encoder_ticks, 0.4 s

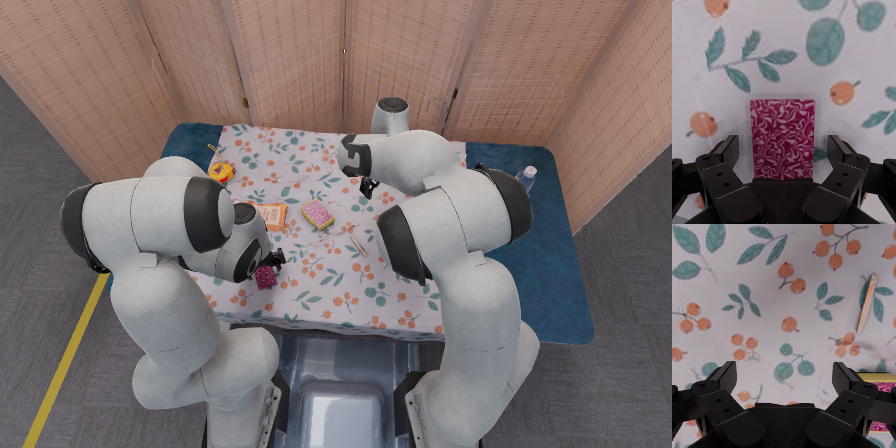R joints 48 23 -34 -119 18 136 96, 565 -95 136, 0 0 -100, -67 74 0, 85. L joints 16 11 -11 -165 20 175 -81, 335 244 15, -1 0 -100, 35 -94 0, 78. Camera -136 12 1105, 51 2 -86, 3 -100 0
2594,2305,1666,698,2252,3598,3141,85,2224,2169,1924,173,2280,4035,1127,78

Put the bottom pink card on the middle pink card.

2594,2305,1666,698,2252,3598,3141,85,2223,2170,1925,173,2281,4035,1125,50
